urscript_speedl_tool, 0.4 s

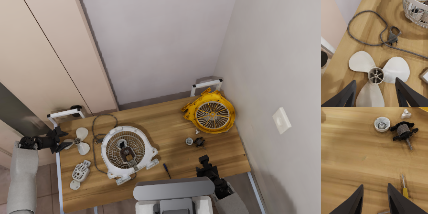R 179 1367 303, -28 73 62, 92 4 38, 34. L -486 1331 440, 66 67 36, 47 1 -88, 56. Camera 1429, -1 91 42, 100 1 0

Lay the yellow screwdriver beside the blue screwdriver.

speedl(in_tool([-0.073, 0.102, -0.070, -0.03, -0.10, -0.09]), a=5) # right
rq_move(156) # right
speedl(in_tool([0.000, 0.000, 0.000, 0.00, 0.00, 0.00]), a=5) # left
rq_move(98) # left
